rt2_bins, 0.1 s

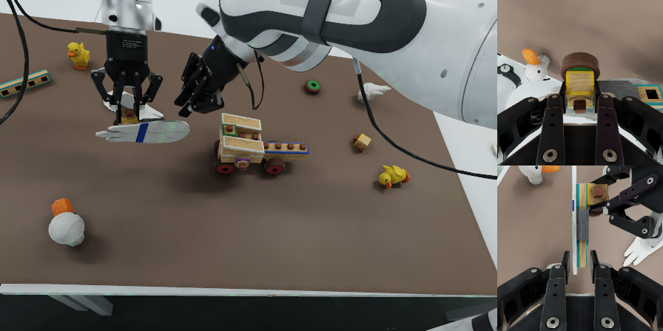R 459 52 201, -18 53 -83, 93 36 2, 27. L 448 164 165, -60 1 -80, 36 -89 -28, 32. Camera 8 11 714, 52 -15 -84, -2 -99 16

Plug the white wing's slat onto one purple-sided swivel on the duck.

0 127 130 125 128 127 127 177 128 128 128 128 128 128 254
